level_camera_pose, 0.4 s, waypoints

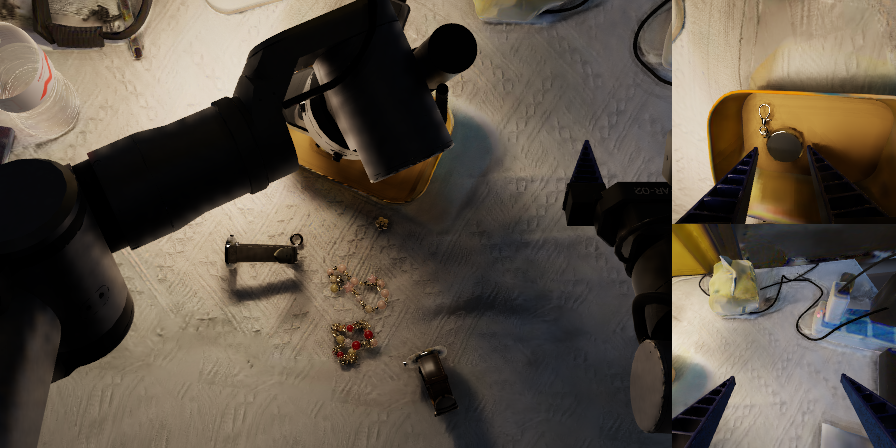R 283 921 218, 0 58 81, 100 0 0, 103. L -2 984 251, -9 98 18, 93 15 -35, 51. Camera 1011, 0 99 16, 100 0 0
R571730304500558581600500500103 L500746313491598518593515465051

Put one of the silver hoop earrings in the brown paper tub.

L500746313492598518593514465051
